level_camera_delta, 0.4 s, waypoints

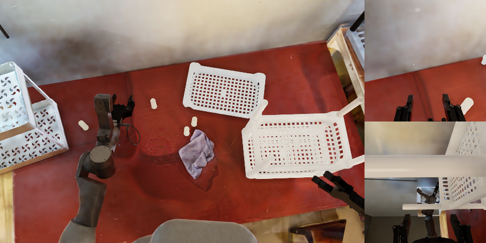R 383 858 122, -79 0 62, 0 100 0, 69. L -202 976 405, 12 39 91, 99 -6 -11, 50. Camera 1084, 0 95 32, 100 0 0

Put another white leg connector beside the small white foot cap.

R500500500500500500501 L354534426485444505501
